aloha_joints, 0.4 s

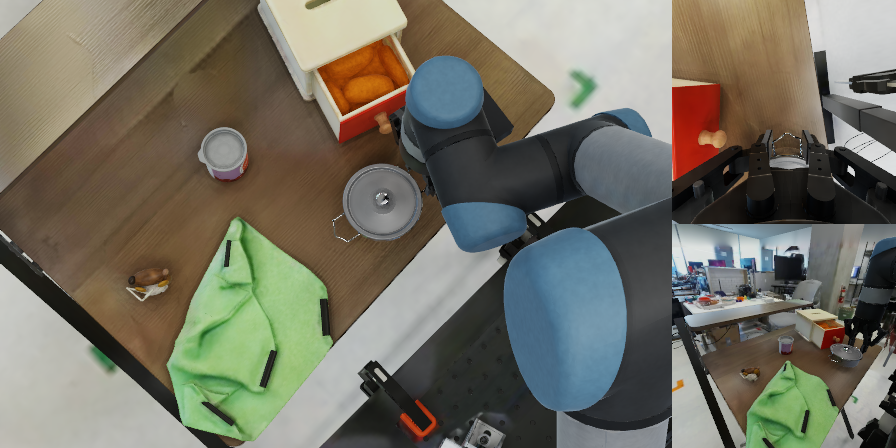R joints -204 -62 124 -152 -90 73, 496 -76 63, 0 0 -100, -99 13 0, 32. Camera 269 284 1438, 18 -16 -97, -67 -74 0
[-3.564, -1.078, 2.164, -2.652, -1.569, 1.281, 0.38]

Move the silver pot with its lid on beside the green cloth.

[-3.495, -1.100, 2.197, -2.664, -1.569, 1.350, 0.00]
